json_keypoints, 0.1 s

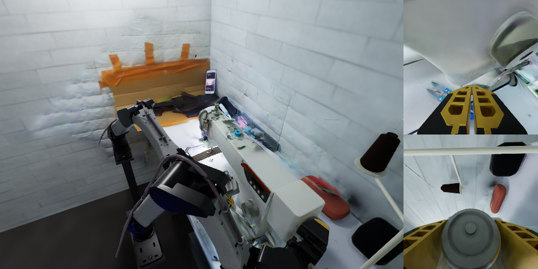R 391 -525 169, 98 21 3, 3 0 -100, 74. L 297 -293 58, 76 -33 -56, -41 -91 -1, 0. Camera 19 -639 680, 35 72 -60, 90 -43 0
{"right": {"points": [274.1, -549.8, 165.0, 389.9, -524.4, 215.4, 392.9, -524.7, 121.9]}, "left": {"points": [205.8, -253.7, 125.5, 292.6, -302.1, 57.6, 300.7, -283.8, 57.9]}}

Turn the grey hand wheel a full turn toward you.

{"right": {"points": [275.4, -549.1, 164.8, 391.4, -525.6, 225.2, 394.4, -524.2, 111.2]}, "left": {"points": [204.9, -254.2, 122.5, 289.9, -303.5, 53.0, 298.3, -285.4, 53.2]}}
